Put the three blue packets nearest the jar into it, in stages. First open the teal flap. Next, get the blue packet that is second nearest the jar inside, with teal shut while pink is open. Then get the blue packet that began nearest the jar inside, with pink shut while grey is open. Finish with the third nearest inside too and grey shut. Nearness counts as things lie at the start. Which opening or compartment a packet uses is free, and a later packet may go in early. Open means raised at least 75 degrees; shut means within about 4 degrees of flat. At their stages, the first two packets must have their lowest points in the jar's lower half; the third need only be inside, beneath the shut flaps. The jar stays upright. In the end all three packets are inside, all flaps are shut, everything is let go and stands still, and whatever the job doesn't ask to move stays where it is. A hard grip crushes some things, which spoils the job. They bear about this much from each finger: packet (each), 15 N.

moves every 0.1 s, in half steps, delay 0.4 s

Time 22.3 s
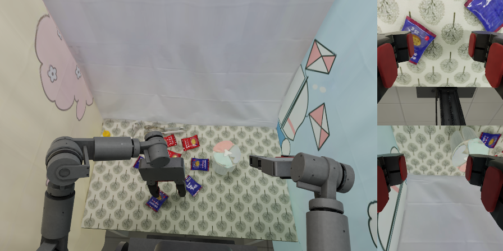C561 R579733336497589545400497501106e562630221 L477802321507599485600492496106e414662312

R488512507501518512500 L490500497502510500500
R486512507501518512500 L492500497502510500500e500488492
R483516509499526516500e506494508 L488500495500514498500
R486512507499520512500e516490505 L492498497500510498500
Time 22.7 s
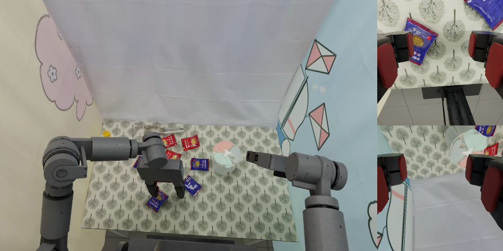C561 R576736337497590544403487519106e562630223 L475802320507599485599491487106e413660312

R484512505499518512500 L490500497502510500500
R483516509499526516500 L488500497502512500500e500486492
R484514507501520512500 L490500499502510498500
R486512507501518512500e510494501 L494500496500510498500
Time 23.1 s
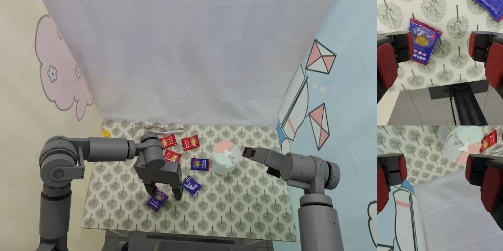C561 R572739339495589545408478533106e562630224 L473802319506599485597491478106e412659311

R483516509499524516500e516490505 L490500495500514500500
R486512507499520512500 L492500497502510500500
R486514507499520512500 L490500497502510500500e502486492
R480516507499524516500 L488500497502512500500e502488492
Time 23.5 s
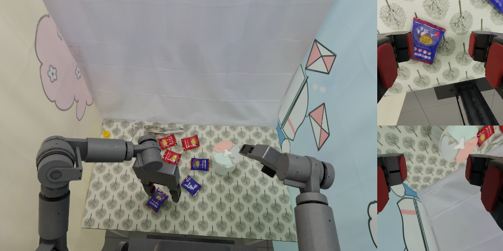C561 R569742340493589545417470547106e561630225 L471802318505599486595490470106e411657310

R484514507501520512500e512492503 L492498498502510498500
R484514507501520512500e516490503 L492500497500510500500
R483514509499524516500 L492500497500512500500
R484512507499520514500 L492500498502512500500
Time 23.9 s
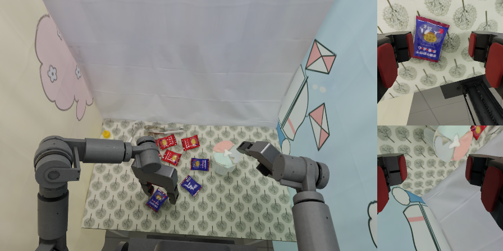C561 R566745342491588546429462560106e562629227 L468802317504599486592491462106e410656310

R482514507501520512500 L492500498502512500500e507486492
R481516509501524514500 L492500497502512500500e507486490
R485514509499520512500e517490511 L494500494500510500500
R483514509499520514500e523486513 L492500498500510500500
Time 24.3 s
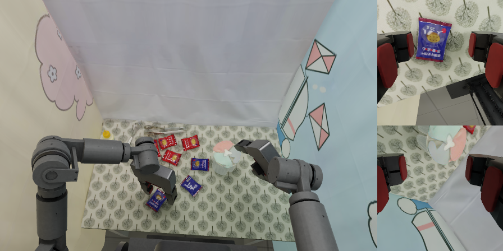C561 R562748343490588547444456570106e563629228 L466802317503599486589491455106e409655309

R480516507499522514500 L492500498502510500500
R482516507499520514500 L494500498502510500500e505490492
R482516507499520514500e505496510 L494502496502510500500e509490491
R481516509499522514500e507496512 L496500498502510502500
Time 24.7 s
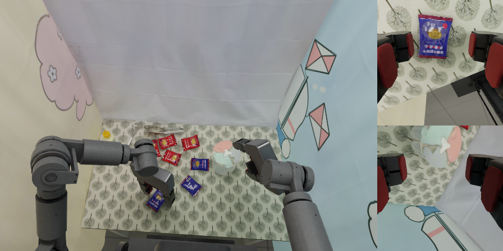C561 R559751345489587549460451578106e562629229 L465802316502599487585491448106e410654308

R483514509501520512500 L494500498502510502500
R485514509501518510500 L494500496502508500500
R485512509499516510500e503498514 L496500498502508500500
R486514505499516510500e511494515 L496500500500508502500
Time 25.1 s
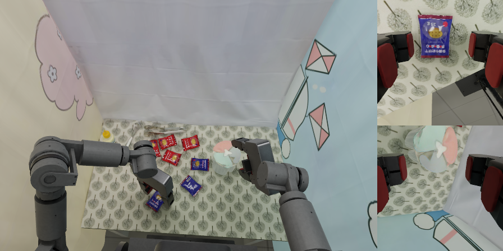C561 R555754347488586550478449583106e562629231 L464802316502599488581491441106e410652307

R488510505499514510500 L498500500500508500500
R488508507498510508500 L498500498502506500500
R490510505498510506500 L498500498502506502500e513490491
R490508505498510506500 L496500500500506502500
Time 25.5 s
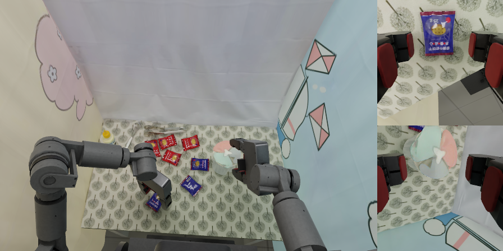C561 R551757349488585551494448585106e561629233 L462803315500599489577493436106e411652307

R492508504498508506500e505498510 L498500500500506500500
R492506504500508504500e509494509
R494506502500506504500 L498500500502504502500
R494506502498506504500 L498500500502506502500
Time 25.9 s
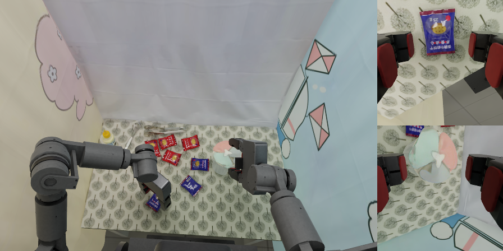C561 R549759349487585551504449586106e561629235 L462802315498599490573494432106e412651306

R494506502498506504500 L498500500
R496506502 L498500500500504500500
R496504502498504502500 L498500500502506500500
R496504500 Le509492491
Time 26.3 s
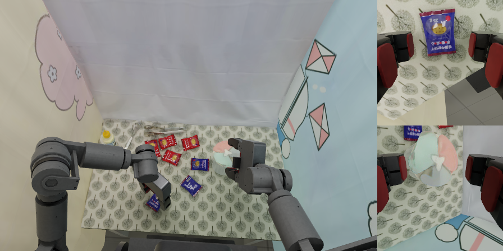C561 R548760350487585551510450586106e562629236 L462803315498599490572495430106e412651306

R496504500498504502500
R496502502 L500500500500504502500
R498504502
R498504500498502502500 L498500500502504502500
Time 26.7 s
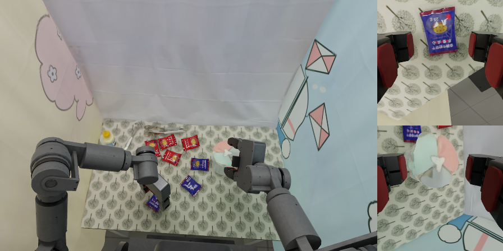C561 R547761351487585551514451586106e561630238 L461803315497600491569496428106e413650305

R496504500 L498500500502506502500
R496504502498504502500 L500500498500506502500
R498504500 L500500498500506502500
R498502500e506496504
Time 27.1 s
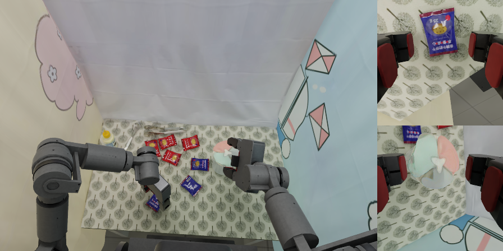C561 R546762351487585550516452586106e561630238 L461802315496600492567497426106e414650305

R498504500 L498500500502508502500
R500504500498502500500 L498500500502510502500
R500504500 L498500500502510504500
L498500500502506502500
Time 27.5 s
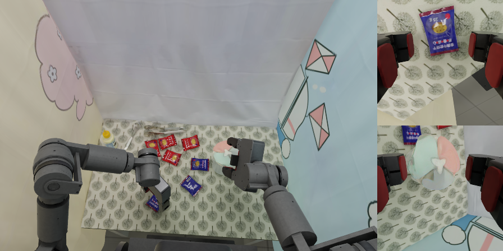C561 R546763352487586550518453586106e560631239 L461803315495600493565497424106e415649304

hold
hold
hold
hold
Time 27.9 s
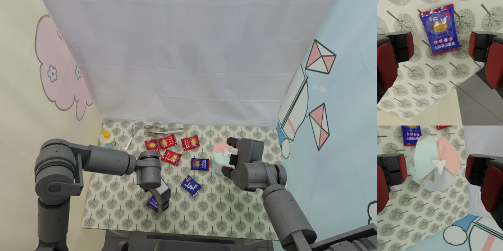C561 R545763352487586549519453586106e561631240 L460803314493600494561500421106e417649304

R498512504 L504508500
R498524506 L506518502
R498528504 L506522502
R498528504 L506522502
R498528506 L506520502
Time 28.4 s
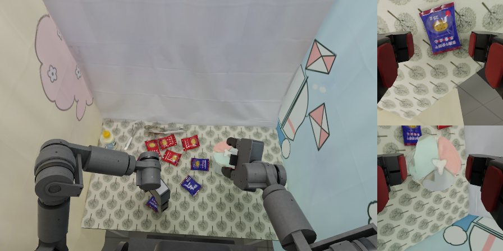C561 R545764352487586549519453587106e561631241 L460803314493600495560500420106e417649304

R498530506 L506522502
R498528506 L504522500
R498522504 L504516500500502500500e501520514
R500520504 L502518500500502500487e497524516
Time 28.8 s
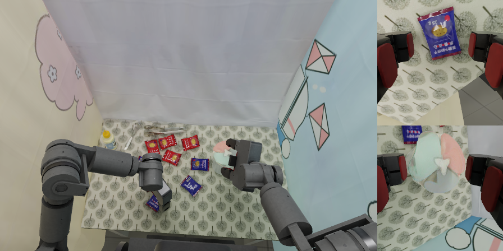C561 R545769353487586549520454586106e560632245 L462806315493600495560500420106e419651304

R502520506 L500522502500500500487
R506514508 L500516500500500500483
R506506508 L500508498500500500488
R507498510 L500502500500516500519
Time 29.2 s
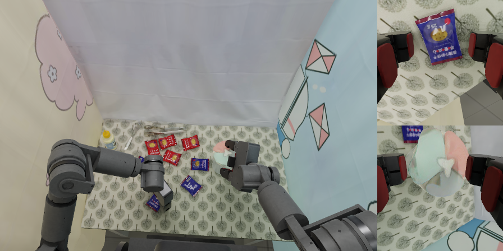C561 R545775354487586549519454586106e561633250 L462811316493600496559501420098e421654306

R507490510 L500500502500532500500e493516512
R507488510 L500500502500538500508e491516513
R506488508 L498500500500538502500
R504484508 L498500500500538502500
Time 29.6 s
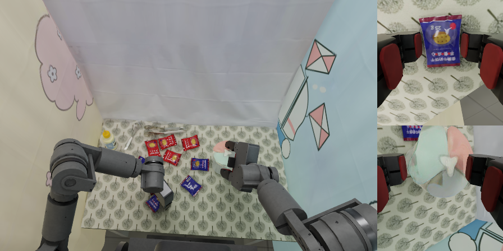C561 R546777355487586549519454587106e561633253 L463813316493600496558500418069e421657308

R504482506 L500500502500536500507
R502478506 L500500502500536500500
R502476504e491500487 L500500500500538500500
R504476506e493500488 L500500500500538500505
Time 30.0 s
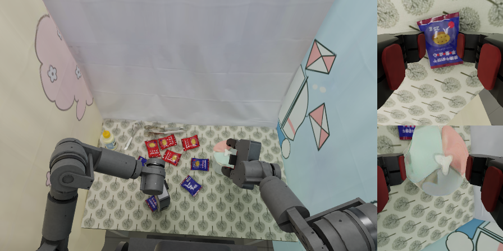C561 R547775357487587548519454587106e562633253 L463813316492600498534501406070e420659309

R504474508 L500500502500536500505
R507476510 L500500502500536500500
R509478511 L500500502500536500500
R506486508 L500500500500522500509
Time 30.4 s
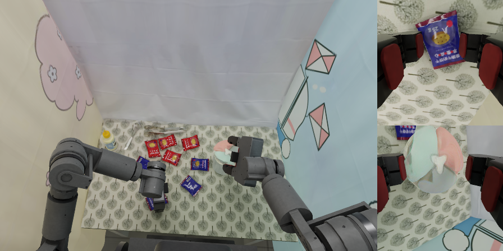C561 R548771358487586549519454587106e563632251 L463813316491600500507501400074e419660310

R509486509 L500498500500506500516e505488492
R509484515 L500494500500500500518e507484490
R509488515 L500484498500500500510
R509490511 L500476500500500500508
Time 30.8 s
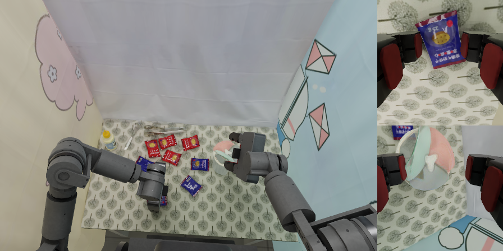C561 R549766360487586549519454587106e563632250 L463813317491600502482500402076e418660311

R509492509 L500472500
R506496506 L500480500500500500506
R504498506e492506504 L500482500500500500509e503476484
R504498506e492506504 L500476500500502500508e505472480
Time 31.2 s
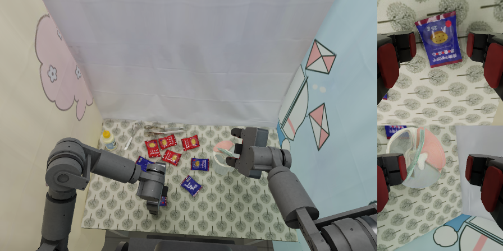C561 R551762363487586549519453586106e564631251 L462812316491600502481500402096e419658309

R504498508 L502472500
R504498506 L500472500
R504498504 L500476500
R498496498 L497476508e501478482
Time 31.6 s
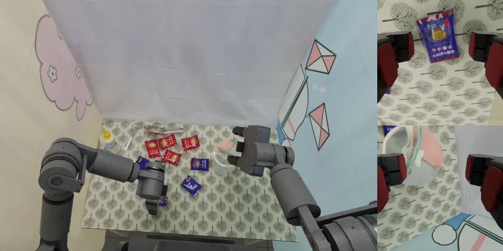C561 R553761365487586549519453586106e565631252 L462807315491600501481499402106e418655307

R494492492 L493478512e501476482
R493490490 L493478514
R494490492 L491478517
R493490490 L491478515502500502500
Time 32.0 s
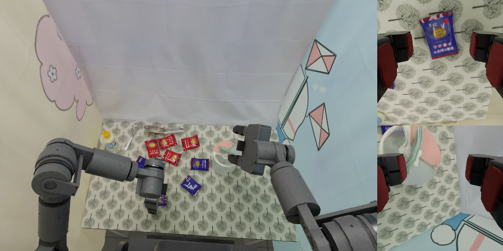C561 R553761366487586549519454586106e565632252 L462801316491600501480499402106e417651305

R496494494 L495486508e507482484
R489468485 L487470523e495478482
R482440473 L478452539
R489460483 L482460535502500500500
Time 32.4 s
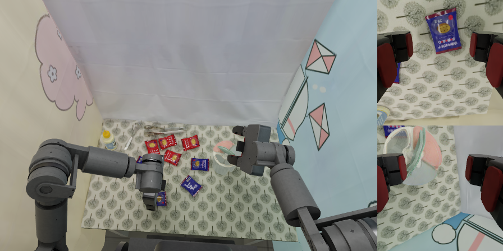C561 R552759364487586549519454586106e564631250 L461797319491600502480500402106e415648303

R498488496 L487474523
L491480517e501484486
L491480517e503484484
L491480517
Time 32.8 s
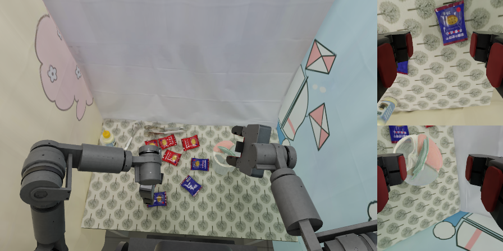C561 R550752361487586549519454586106e563630244 L458789325490600503480501402106e413644300

L491482517502500502500
L491482517
L491482517
L491480517
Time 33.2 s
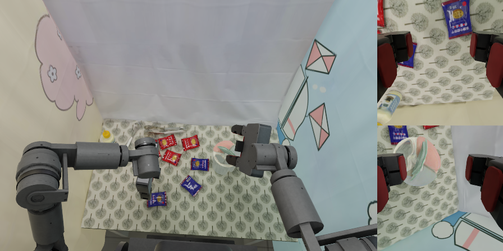C561 R549751361487586549519453586106e563630243 L456785328490599503480501402106e412642298

L489480517e499490490
L489482519e501490488
L491482519
L491482517
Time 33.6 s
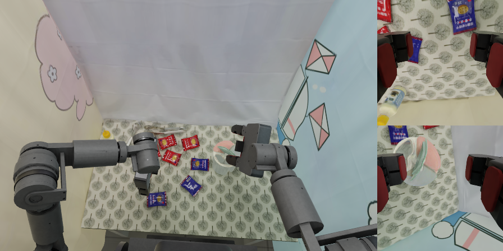C561 R549751360487586549519453586106e563630243 L454781332490599504480502402106e411641298

L489480517502500500500
L489480519
L491480521
L491482519
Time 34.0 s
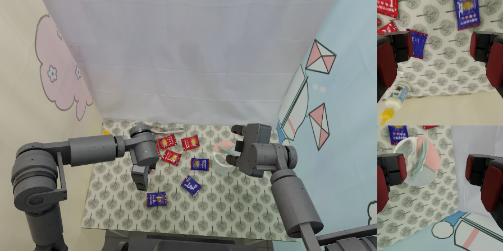C561 R549751360487586549519453586106e563630243 L452777336490599504480502402106e410640297

L489482517
L493488510
L493488510502500502500e506496496
L491484517e504496496
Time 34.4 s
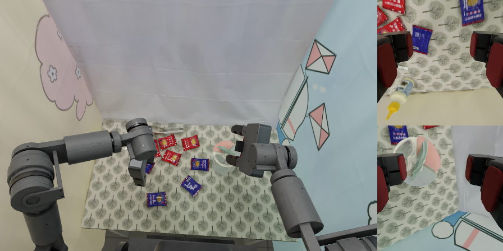C561 R549751360487586549519453586106e563630243 L450773340490599505480503402106e408639296

L489482519
L491482519
L491482519
L489482517
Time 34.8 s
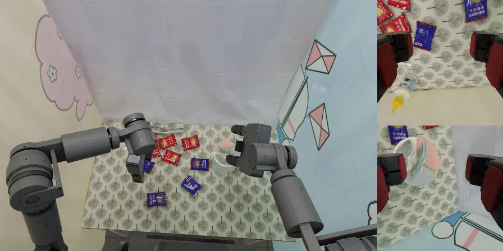C561 R549751360487586549519453586106e563630243 L448770343489599506480504402106e407639296

L493490510
L493490512
L491484517
L489482519
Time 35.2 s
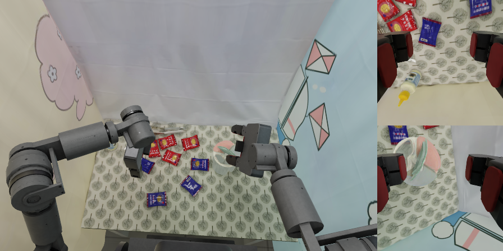C561 R549751360487586549519453586106e563630243 L446765347489599507480504402106e407639296

L489482519502500502500
L491484517
L493486514
L493488512
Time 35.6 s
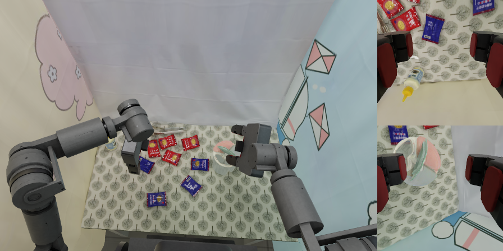C561 R549751360487586549519453586106e563630243 L445762350489599507480504402106e406640297

L493488512
L493488512
L493490510
L495492508
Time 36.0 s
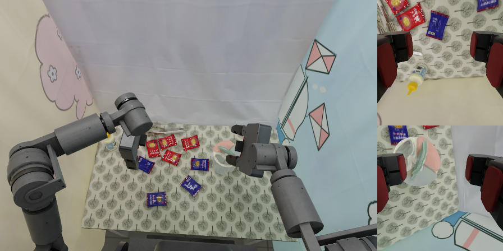C561 R549751360487586549519453586106e563630243 L443759354489599507480505402106e406640298

L495492508
L497492508
L496494506
L496496504
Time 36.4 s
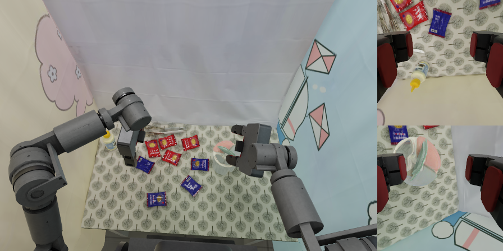C561 R549751360487586549519453586106e563630243 L442756356489599507480505402106e406641298

L496496504
L496494506
L496496504
L498496504
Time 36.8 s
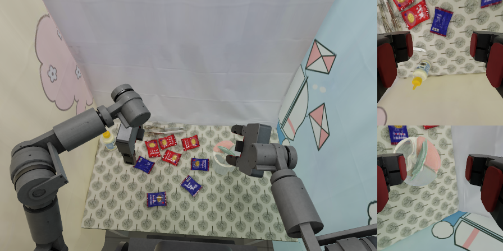C561 R549751360487586549519453586106e563630243 L441755358489599507480505402106e406642299

L498496504
L498498502
L498498502
L498496504502500500500
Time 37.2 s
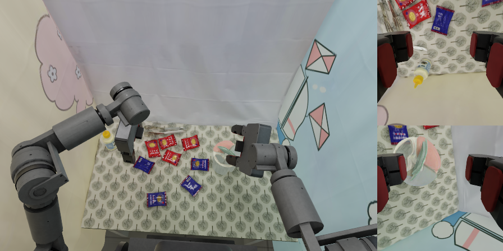C561 R549751360487586549519453586106e563630243 L440754359489599508481505402106e406642299

L498496504
L498496504e492506506
L498498502e495508508
L496498504
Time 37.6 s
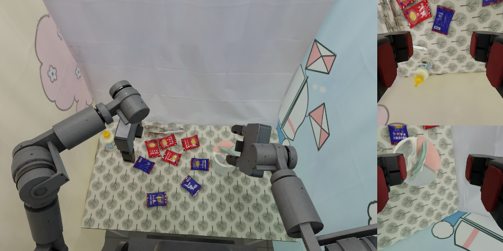C561 R549751360487586549519453586106e563630243 L440753359489599508480505402106e406642299

L498498502
L498498502
L498496502
hold
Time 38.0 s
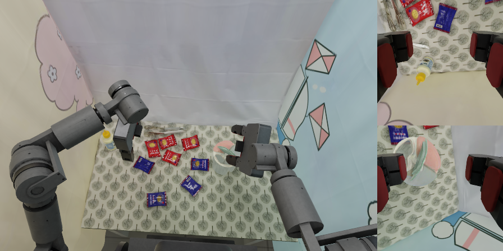C561 R549751360487586549519453586106e563630243 L439752361488599509481506402106e405643300

hold
hold
hold
R496494494489490509500
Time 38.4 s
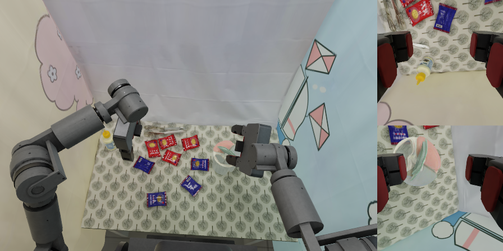C561 R549751360487586549519453586106e564630244 L439752361488599508481506402106e405643300

R491490487481480515500
R487484479477482523500
R482478475476488528500
R478478467476498530500e553504549
R472476466478506529500e530508532
R474480474483510523500
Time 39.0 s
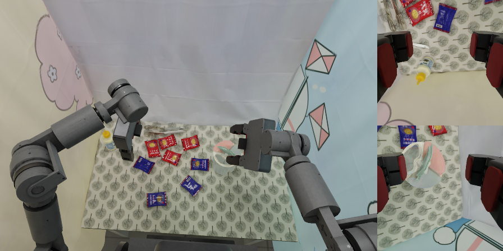C561 R548749359477589540514463592106e573627251 L439752361488599508481506402106e405643300

R475486482487510519500
R479490485489510517500
R483492487491508513500
R481492489493512512500e500498496
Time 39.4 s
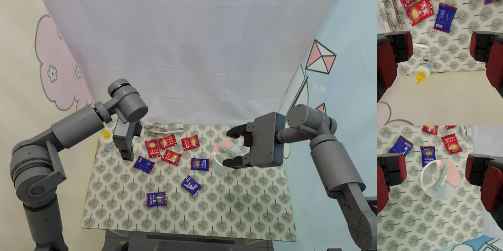C561 R543745352458587525519481596106e585627260 L439752361488599508481506402106e405643300

R477494487493514512500e498496492
R475496488491516515500
R482496493493512510500
R482498493495512510500
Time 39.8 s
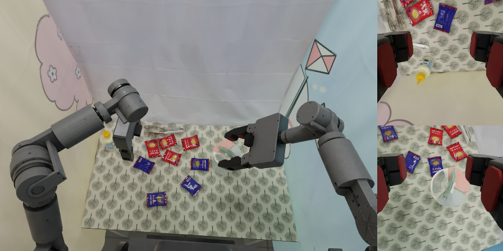C561 R539743349450584522528491596106e589627261 L439752361488599508481506402106e405643300

R475500492493514512500
R473500490493516512500
R480500493495514508500
R480504495495512508500
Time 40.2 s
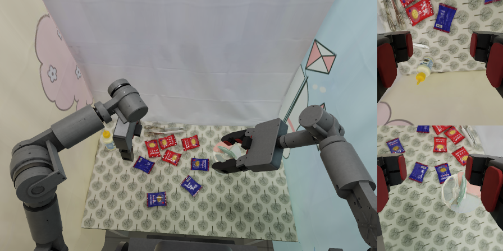C561 R534743346445581522537500593106e590626260 L439752361488599508481506402106e405643300

R474506496495514510500
R474508494493516510500
R476506497493514510500
R476508497495514510500
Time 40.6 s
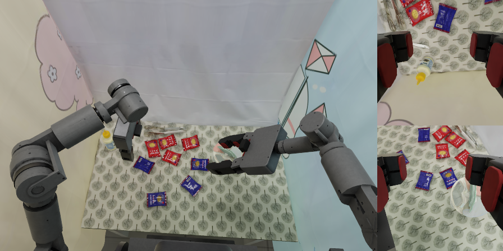C561 R530743344442578524547508588106e590625258 L439752361488599508481506402106e405643300

R476512497495514508500
R476514495495514508500
R476512497495514508500
R482510499496510506500
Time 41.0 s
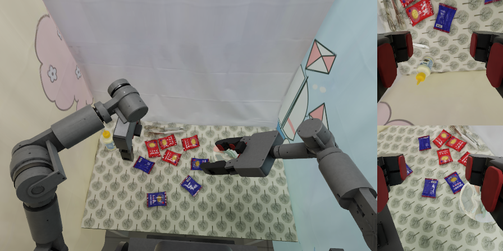C561 R524744343439574527555516582106e590625257 L439752361488599508481506402106e405643300

R482512499496510506500
R480516497494512506500
R478518497494512506500
R480518499496510506500
